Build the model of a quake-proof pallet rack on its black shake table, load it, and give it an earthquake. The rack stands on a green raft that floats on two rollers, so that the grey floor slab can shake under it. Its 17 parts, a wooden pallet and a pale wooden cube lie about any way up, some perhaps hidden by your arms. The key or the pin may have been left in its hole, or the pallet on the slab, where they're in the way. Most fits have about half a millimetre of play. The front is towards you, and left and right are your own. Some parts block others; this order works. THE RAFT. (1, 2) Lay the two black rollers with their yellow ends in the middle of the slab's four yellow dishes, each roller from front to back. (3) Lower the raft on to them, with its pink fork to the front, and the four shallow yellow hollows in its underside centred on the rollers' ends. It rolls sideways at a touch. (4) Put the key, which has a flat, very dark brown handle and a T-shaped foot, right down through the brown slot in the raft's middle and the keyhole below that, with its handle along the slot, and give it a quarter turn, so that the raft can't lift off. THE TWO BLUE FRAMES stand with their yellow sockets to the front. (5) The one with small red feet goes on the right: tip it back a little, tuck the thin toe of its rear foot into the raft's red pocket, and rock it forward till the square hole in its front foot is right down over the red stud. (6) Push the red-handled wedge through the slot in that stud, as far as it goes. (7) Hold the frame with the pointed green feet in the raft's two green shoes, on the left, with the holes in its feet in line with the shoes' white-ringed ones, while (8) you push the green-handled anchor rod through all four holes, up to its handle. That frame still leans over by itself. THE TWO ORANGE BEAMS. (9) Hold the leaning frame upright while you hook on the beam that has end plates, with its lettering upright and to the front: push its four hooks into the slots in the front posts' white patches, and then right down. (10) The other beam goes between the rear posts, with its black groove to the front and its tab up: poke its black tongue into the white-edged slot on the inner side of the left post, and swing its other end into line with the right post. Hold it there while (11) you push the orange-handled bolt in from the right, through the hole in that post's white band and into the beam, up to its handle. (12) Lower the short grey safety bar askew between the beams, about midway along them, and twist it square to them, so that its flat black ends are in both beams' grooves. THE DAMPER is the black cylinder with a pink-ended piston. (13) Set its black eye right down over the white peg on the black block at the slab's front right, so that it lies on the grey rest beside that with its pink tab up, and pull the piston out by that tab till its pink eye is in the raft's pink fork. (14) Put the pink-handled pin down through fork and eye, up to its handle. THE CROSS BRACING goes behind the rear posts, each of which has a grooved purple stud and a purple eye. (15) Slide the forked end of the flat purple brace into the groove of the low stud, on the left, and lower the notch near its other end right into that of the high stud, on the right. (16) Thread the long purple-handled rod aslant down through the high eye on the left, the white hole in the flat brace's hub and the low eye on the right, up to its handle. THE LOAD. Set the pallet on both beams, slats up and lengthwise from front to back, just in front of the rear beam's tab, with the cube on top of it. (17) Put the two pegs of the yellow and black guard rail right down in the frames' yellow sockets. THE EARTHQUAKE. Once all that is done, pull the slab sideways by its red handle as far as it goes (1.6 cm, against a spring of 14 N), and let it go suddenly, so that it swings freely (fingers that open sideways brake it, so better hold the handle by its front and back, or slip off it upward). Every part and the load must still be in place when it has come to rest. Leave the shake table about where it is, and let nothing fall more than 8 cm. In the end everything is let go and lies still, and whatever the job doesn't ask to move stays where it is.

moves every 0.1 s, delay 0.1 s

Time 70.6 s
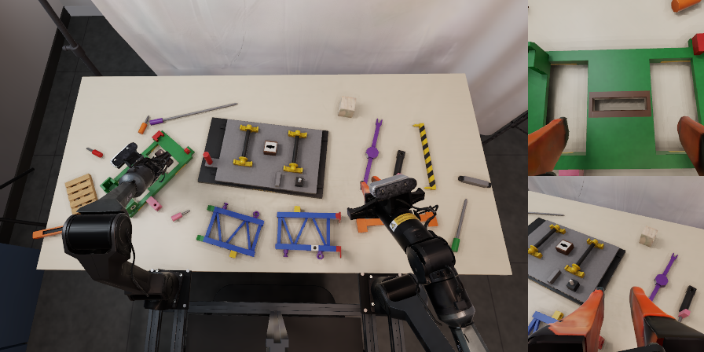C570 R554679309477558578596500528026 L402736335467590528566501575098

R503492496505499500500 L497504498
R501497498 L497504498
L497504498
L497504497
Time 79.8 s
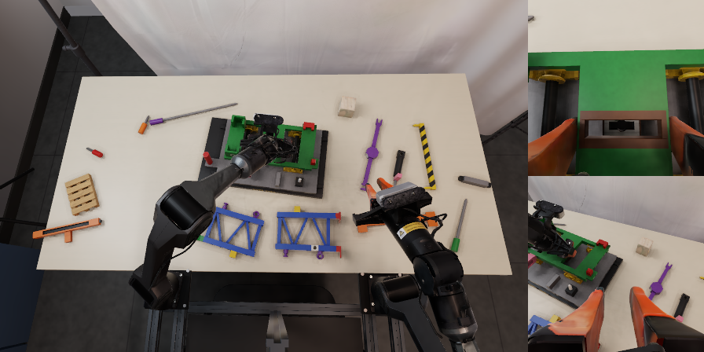C570 R556675306476551582596497529026 L497731356505589546599502486076

L500506500
L500506500
L500505500
L500504500
hold
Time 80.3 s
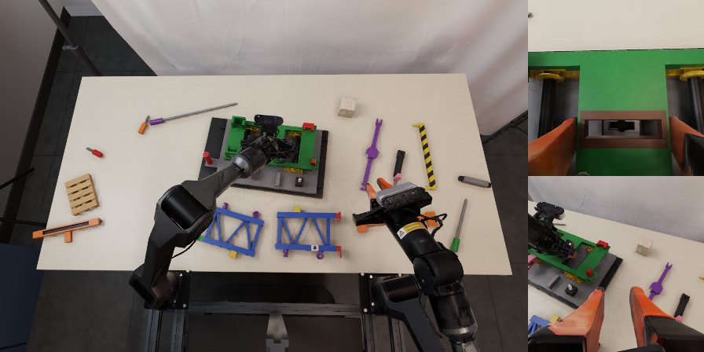C570 R556675306476551582596497529026 L497732356505589545599501487076

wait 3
L499502500
L498505500
L499506500
L499508499
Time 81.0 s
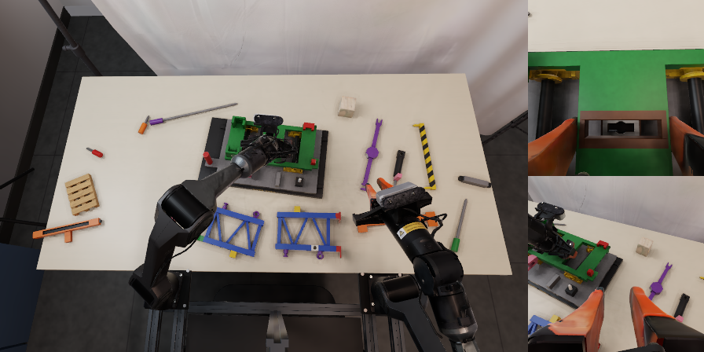C570 R556675306476551582596497529026 L497733357506589546599501486076

L498507498
L498507498
L498506498
L498506498
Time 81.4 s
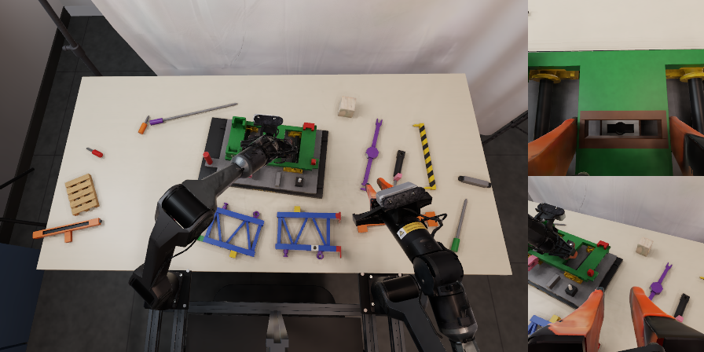C570 R556675306476551582596497529026 L497733357506589546599500487076

L499506498
L499506498
L499504499
L500503499
hold
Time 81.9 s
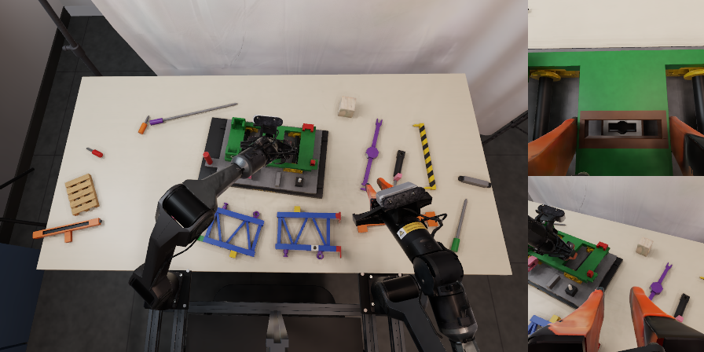C570 R556675306476551582596497529026 L497734357505589545599501487076

L501500500
L501499500
L501499500500500500524
L501499500500500500524
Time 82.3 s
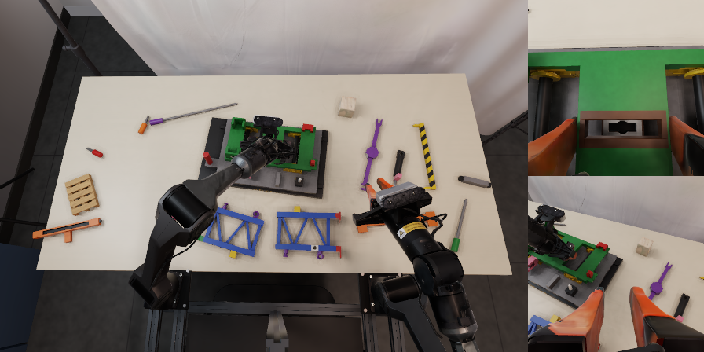C570 R556675306476551582596497529026 L497734357505589545599501486077

L500499500500500500519
L494510494497498502500
L490518491494498504500
L490519490494498504500
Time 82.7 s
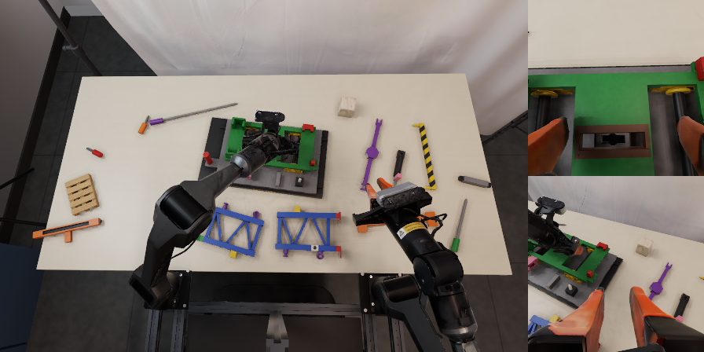C570 R556675306476551582596497529026 L500729359510586550599498485098

L492517492495498504500
L494514493496498503500
L496509496497499502500
L498504498
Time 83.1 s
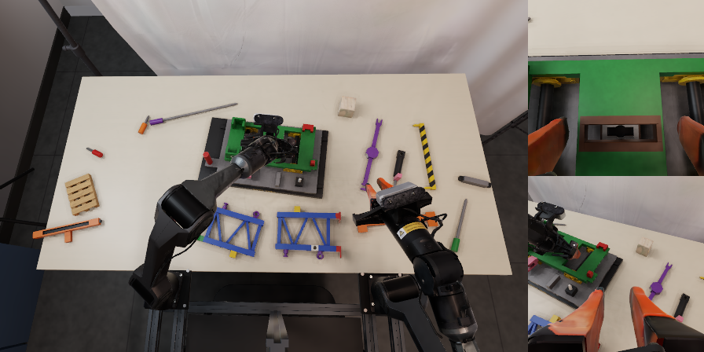C570 R556675306476551582596497529026 L498732358506588547599501486098

hold
hold
hold
R505506499496505504540 L500494494
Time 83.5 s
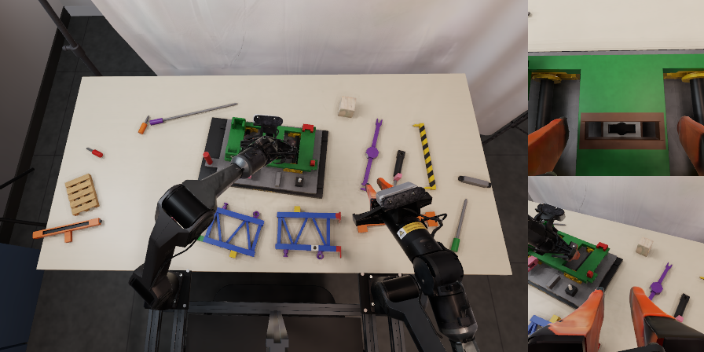C570 R556675306476551582596497529026 L497733357505589546599501487098

R510512497493510507540 L499489488499501502500
R520521495487519513526 L497478484
R528530494482526516507 L499466482
R535537490479533520500 L491464481500502499500
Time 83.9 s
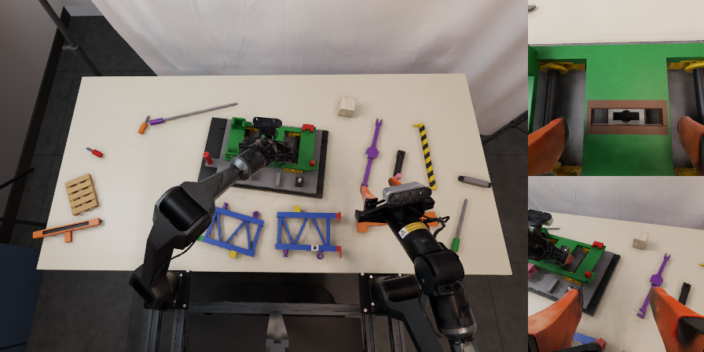C570 R559677306481554582598509517066 L496731354503590544599503487098

R538541487478537522500 L483467480
R539543484479540523500 L473466475500504499500
R538543482480541524500 L467463472501506498500
R536542479481543524500 L461459469503507496500
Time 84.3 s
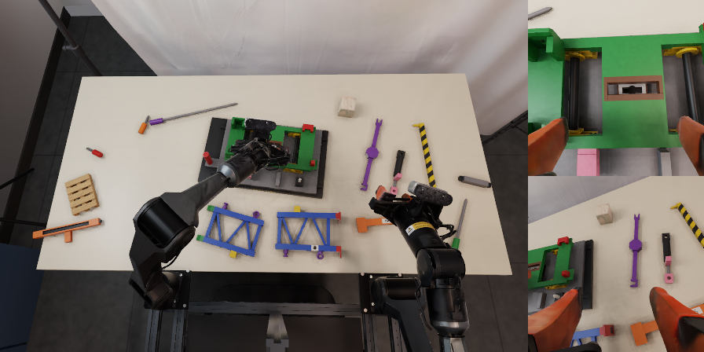C570 R571686303498567574591533473066 L490721345505590543599502484098

R535542478482543523500 L459457468505507495500
R532542476483544523500 L460456468508507494500
R532542475484544522500 L461455469510507493500
R530541473485545522500 L462456470513506493500
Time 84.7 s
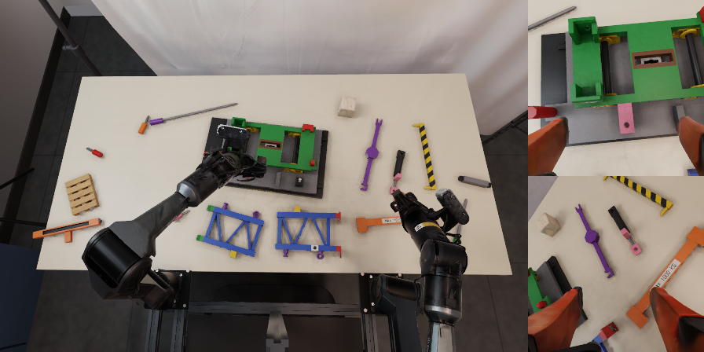C570 R582696299510578562561544435066 L477710335510589545598500478098

R529539472486545522500 L462456470514506493500
R527538472488546521500 L462457470516505493500
R525536473490546521500 L462457470518504494500
R523536471491547520500 L462459471520503494500
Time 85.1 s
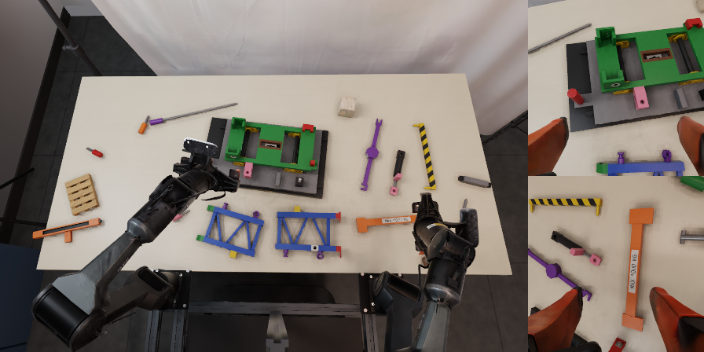C570 R594708291519589542503542409066 L462695323520580556596496471098

R522535471492548520500 L462460471521502495500
R520534470494548519500 L466466473520501497500
R518533469495549519500 L470470474518500498500
R515532469496549518500 L475476478516499499500
